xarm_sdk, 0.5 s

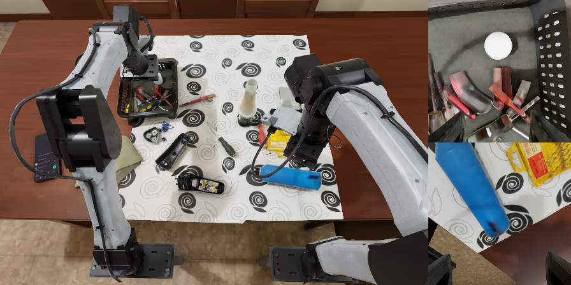R 242 -195 173, 0 -17 -99, 84 -53 9, 74. L 520 236 103, 34 -2 -94, 0 -100 2, 50. Camera 6 5 703, 43 3 -90, 2 -100 -2
right.set_servo_cartesian([242.2, -195.2, 172.7, 174.8, 8.4, 57.0])
right.set_gripper_position(640)
left.set_servo_cartesian([520.3, 236.3, 102.5, 178.9, -20.0, 0.5])
left.set_gripper_position(432)

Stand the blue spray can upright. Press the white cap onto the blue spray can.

right.set_servo_cartesian([236.4, -162.0, 112.3, 180.6, 20.6, 81.1])
right.set_gripper_position(638)
left.set_servo_cartesian([552.9, 230.5, 84.5, 179.6, -21.1, 0.5])
left.set_gripper_position(422)
